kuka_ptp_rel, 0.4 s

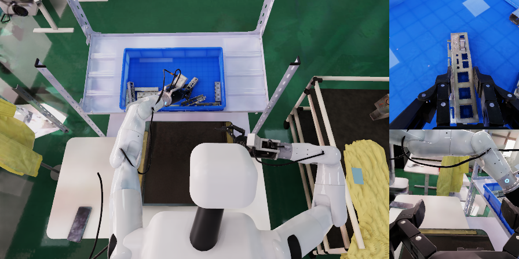R joints 63 -37 -17 76 -42 -84 9, 368 -39 548, 14 99 -9, 98 -13 16, 94. L joints -97 76 48 -31 104 44 -51, 762 64 339, 69 -44 -58, -59 -80 -9, 27. Camera 20 22 1414, 42 1 -91, 2 -100 0

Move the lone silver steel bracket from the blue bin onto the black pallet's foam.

L: PTP_REL {A1 -0.24, A2 -1.33, A3 0.79, A4 -3.49, A5 1.21, A6 1.09, A7 -3.37}
L: GRIP(0.0)
